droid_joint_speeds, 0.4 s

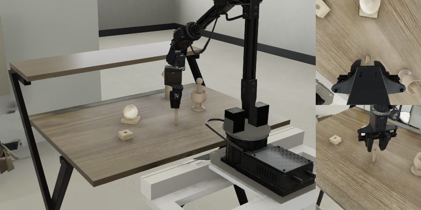R joints -2 3 31 2 53 -55, 275 -5 67, 1 0 -100, 78 -62 1, 31. Camera -609 640 454, 78 -52 -34, -55 -84 1

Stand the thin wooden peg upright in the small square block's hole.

[0.00, 0.07, 0.05, 0.00, -0.12, 0.00, 0.47]
